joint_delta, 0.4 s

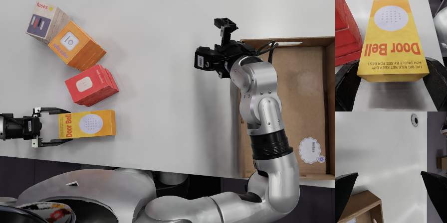R joints -16 -65 11 -6 -4 5 55, 340 -217 131, 62 37 -70, 77 -9 63, 77. L joints 12 67 -22 -2 -31 -20 -64, 160 144 51, 6 -86 -51, -100 -8 1, 61. Camera 147 -198 740, 7 13 -99, 1 -99 -13

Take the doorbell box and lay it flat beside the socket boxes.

R500500500500500500500501 L483453477555534479498483
